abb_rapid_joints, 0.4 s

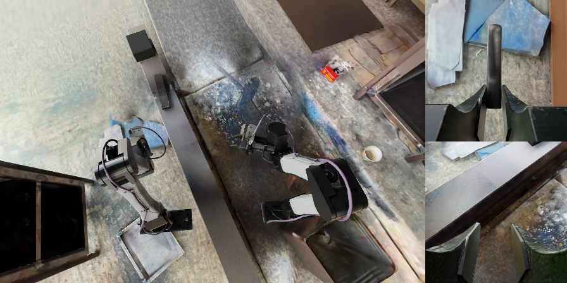R joints 12 91 24 39 -51 -24, 295 -59 454, 37 88 -29, 92 -38 3, 40. L joints 18 124 31 51 -6 8, 348 388 295, 68 33 -66, 30 -94 -17, 19. Camera 40 44 1271, 31 -1 -95, -9 -100 -1
T_ROB_R: MoveAbsJ [12.2,90.7,23.8,39.5,-51.3,-24.4], vmax, fine, tool0;
T_ROB_R: g_MoveTo 40.0;
T_ROB_L: MoveAbsJ [18.1,123.7,31.0,51.4,-6.3,7.6], vmax, fine, tool0;
T_ROB_L: g_MoveTo 18.7;

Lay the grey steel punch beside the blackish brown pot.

T_ROB_R: g_MoveTo 40.4;
T_ROB_L: MoveAbsJ [28.4,127.5,34.8,52.5,-11.1,2.6], vmax, fine, tool0;
T_ROB_L: g_MoveTo 0.0;
